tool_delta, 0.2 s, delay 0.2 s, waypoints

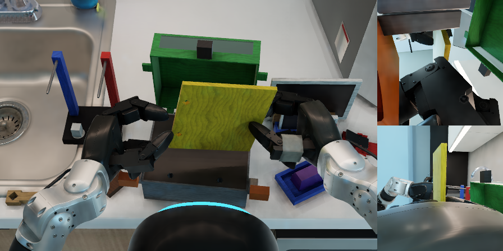R 79 602 447, -97 -23 9, 10 -1 100, 5, tips -42 80 117, -35 92 113, -61 44 48. L -43 593 436, 92 -36 18, -19 0 98, 26, tips 39 70 122, 40 102 116, 60 45 48. Camera 757, -1 81 59, 100 2 0

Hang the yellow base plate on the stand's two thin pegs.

R499500500500500500495t500499500i500501500 L503500519500501497505t500501500i500499500
